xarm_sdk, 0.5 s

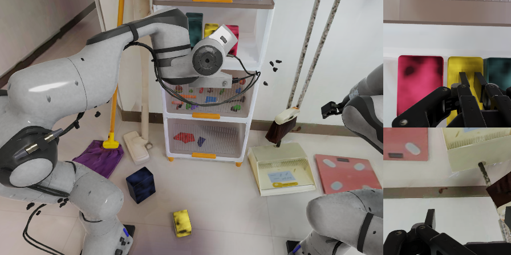R 350 -432 408, 50 1 -87, -1 100 0, 89. L 438 47 605, 94 1 -35, -2 100 -1, 16. Camera -424 30 1002, 74 7 -66, 9 -100 1
right.set_servo_cartesian([350.3, -431.5, 407.9, 179.9, 29.9, -179.3])
right.set_gripper_position(847)
left.set_servo_cartesian([438.0, 47.1, 604.8, -178.6, 69.3, -177.8])
left.set_gripper_position(154)

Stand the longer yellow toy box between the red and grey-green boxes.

right.set_servo_cartesian([350.3, -431.7, 407.9, 180.0, 29.9, -179.3])
right.set_gripper_position(850)
left.set_servo_cartesian([445.6, 46.0, 606.6, -179.5, 70.1, -179.5])
left.set_gripper_position(155)
